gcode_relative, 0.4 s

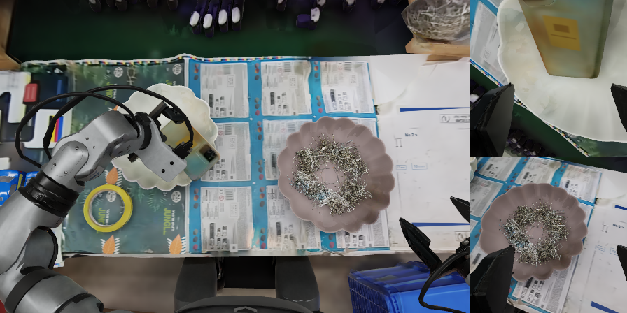R 169 -276 204, 74 33 -58, 38 -92 -5, 80. L 323 150 105, 30 -21 -93, -58 74 -35, 79. Camera 152 0 697, 20 3 -98, 1 -100 -3

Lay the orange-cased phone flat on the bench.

T2 G91 G1 X-6.8 Y-9.2 Z-6.4 A1.3 B2.0 C3.9 S79.8
